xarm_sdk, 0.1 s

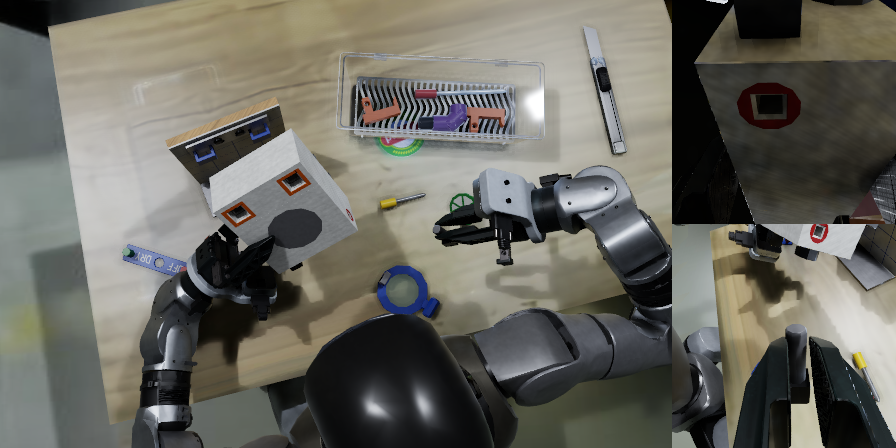R 149 -148 183, 31 80 -51, 87 -45 -19, 10. L 254 32 166, 16 -86 49, 80 -18 -57, 60. Camera 100 19 931, 15 -8 -99, -46 -89 0
right.set_servo_cartesian([148.6, -147.6, 183.1, -159.8, -56.9, 45.4])
right.set_gripper_position(105)
left.set_servo_cartesian([253.9, 32.2, 166.1, -49.5, 41.0, -140.3])
left.set_gripper_position(622)

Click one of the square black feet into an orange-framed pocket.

right.set_servo_cartesian([149.2, -120.2, 200.7, -166.3, -65.2, 59.0])
right.set_gripper_position(0)
left.set_servo_cartesian([253.8, 32.1, 166.1, -49.5, 41.0, -140.3])
left.set_gripper_position(194)
